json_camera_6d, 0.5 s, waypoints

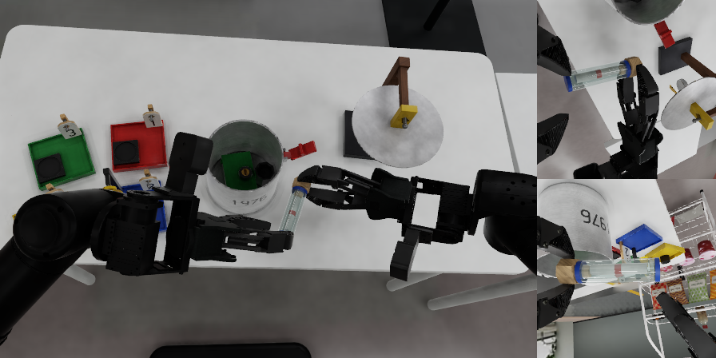R 67 10 810, -93 -16 33, -18 -60 -78, 29. L 13 84 712, 69 6 72, 70 21 -68, 43. Camera 962, 8 -36 -93
{"right": {"position": [0.067, 0.010, 0.810], "rotation": [-0.321, 0.783, -0.533, -0.176, -0.602, -0.779], "gripper": 0.029}, "left": {"position": [0.013, 0.084, 0.712], "rotation": [0.191, -0.976, -0.103, 0.701, 0.209, -0.682], "gripper": 0.043}}

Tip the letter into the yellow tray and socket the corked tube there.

{"right": {"position": [0.047, 0.029, 0.776], "rotation": [-0.154, 0.955, -0.253, -0.339, -0.292, -0.894], "gripper": 0.000}, "left": {"position": [0.001, 0.095, 0.713], "rotation": [0.052, -0.996, 0.070, 0.752, -0.007, -0.659], "gripper": 0.044}}
